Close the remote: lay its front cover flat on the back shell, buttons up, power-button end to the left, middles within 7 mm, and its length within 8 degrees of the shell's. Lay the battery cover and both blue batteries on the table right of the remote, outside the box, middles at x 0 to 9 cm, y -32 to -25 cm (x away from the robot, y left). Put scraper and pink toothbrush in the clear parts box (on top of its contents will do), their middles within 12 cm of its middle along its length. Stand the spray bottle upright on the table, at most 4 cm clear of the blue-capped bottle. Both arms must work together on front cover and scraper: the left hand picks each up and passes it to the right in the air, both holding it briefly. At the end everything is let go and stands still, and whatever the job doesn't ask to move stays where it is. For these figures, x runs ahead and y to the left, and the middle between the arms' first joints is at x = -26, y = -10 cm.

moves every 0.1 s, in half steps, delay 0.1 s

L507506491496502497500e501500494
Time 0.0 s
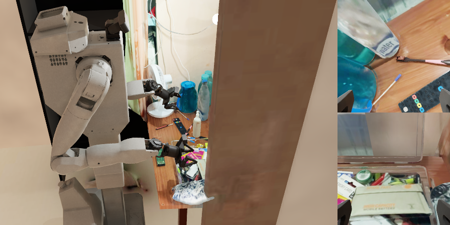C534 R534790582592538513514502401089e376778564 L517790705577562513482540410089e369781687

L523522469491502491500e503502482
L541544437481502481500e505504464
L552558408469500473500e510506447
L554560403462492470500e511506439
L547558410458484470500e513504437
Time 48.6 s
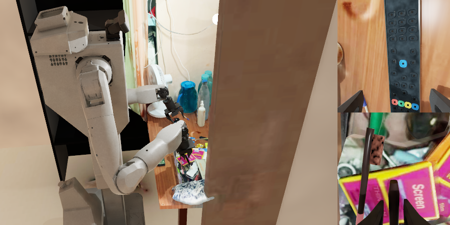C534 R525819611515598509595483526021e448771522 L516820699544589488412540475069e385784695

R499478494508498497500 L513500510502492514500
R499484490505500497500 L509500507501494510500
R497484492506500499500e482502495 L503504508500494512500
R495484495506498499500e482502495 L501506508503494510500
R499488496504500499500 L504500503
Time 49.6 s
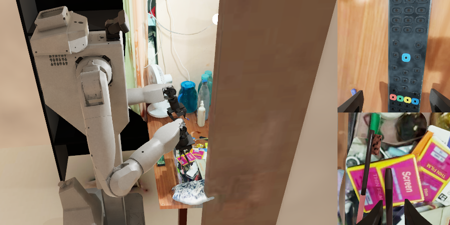C534 R525809610519596521594476525023e443771518 L517822702527596494409524468069e396786698

R497498493 L501498504
R499502496
R499502496
R501502496
R501502496
R499502496
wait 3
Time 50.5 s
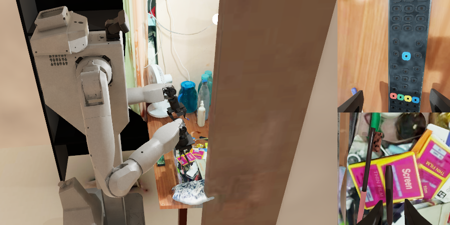C534 R524808610519596522594476525023e442770517 L517821702527596494409524468069e396785699

hold
L500510498497500510500
L498518498493500517500
L502520500491500521500
L502520500493500521500
L502520502493500521500e539492538
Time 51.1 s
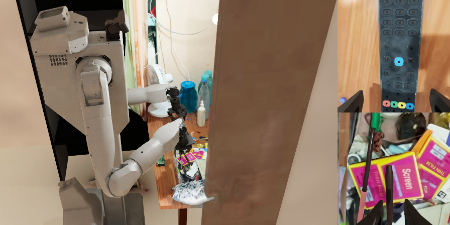C534 R524808610519596522594476525023e442770517 L517824701516598490406512467069e401785701

L502520502493500519500e534490545
L501512510498500512500
L504510515
L501512504e502492527
L498516502e499490534
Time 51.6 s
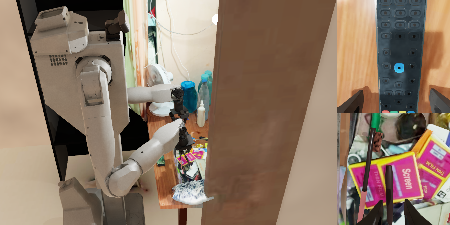C534 R524808610519596522594476525023e442770517 L517828700506599486406501467069e407784706

L497514510
L500510512
L499508508
L499506506e501488535
L499504504500498502460e501488533
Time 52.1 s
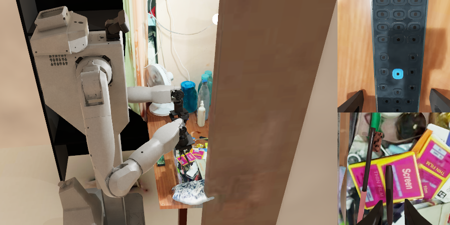C534 R524808610519596522594476525023e442770517 L517830700506599486406501467069e406783710

L496504514502500502460
L500504512500498502460
L499504508498498500460
L499502508498498500460
L497504506500498502460
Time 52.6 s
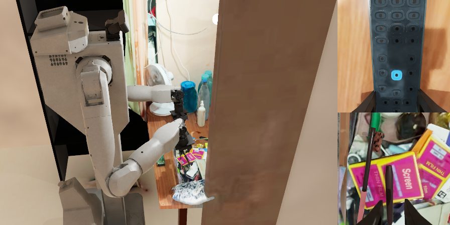C534 R524808610519596522594476525023e442770517 L518830700506599486405501468041e406782714

L495504505
L497504506
L497504506
L497502506
L497502504
L499502504
L499502504
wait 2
R499498504503500505540 L499488504501500492490
R497496506507500507540 L499474506504500484490
R500500500500500500534 L500500500500500500490
R500500500500500500515 L500500500500500500490
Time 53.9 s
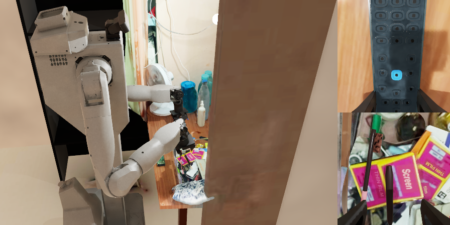C534 R524807609517596524594477525061e442770517 L517829701508599487406503466041e405782714

R497500504502500502506 L507498495
L504494488
L501494482
L503492480
L503490480
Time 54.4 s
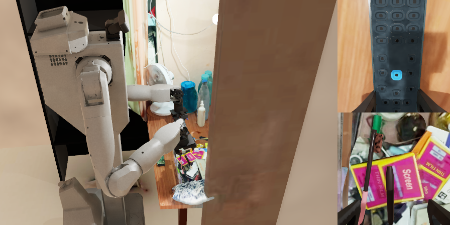C534 R524807610516596524594477525070e442770517 L518830703508599486406503465041e405782714

L503492482
L505492482
L505490482
R500498502503500505500 L506486475
R497496504507500507500 L507484469
R499492508509502509500 L509476467501502490490
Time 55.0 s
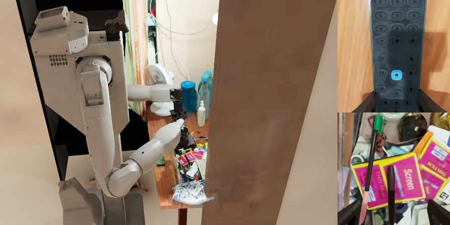C534 R524807609515596525595479524070e442770518 L517829701507599486406502465041e405782714

R494492511510502512500 L509470467503502482490e482496512
R492492515512502516500 L508464459502506474490e466494511
R492490513514502518500 L500464458502510472490
R494488515518502519500 L499462462499514467490
R496488516518504519500e510498501 L498462455495518467490
